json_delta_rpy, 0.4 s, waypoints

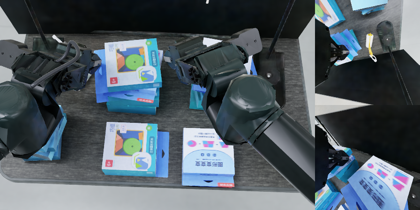R 626 6 169, 55 35 -76, -69 -33 -65, 0. L 610 177 172, 59 -27 -76, 73 -23 64, 0. Camera 163 29 907, 42 1 -91, 2 -100 0

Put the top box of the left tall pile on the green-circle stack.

{"right": {"position": {"x": -3.0, "y": 10.6, "z": -17.8}, "rotation": {"roll": 0.1, "pitch": 0.4, "yaw": 0.1}}, "left": {"position": {"x": -1.1, "y": -9.4, "z": -19.5}, "rotation": {"roll": 0.3, "pitch": 0.4, "yaw": 0.0}}}
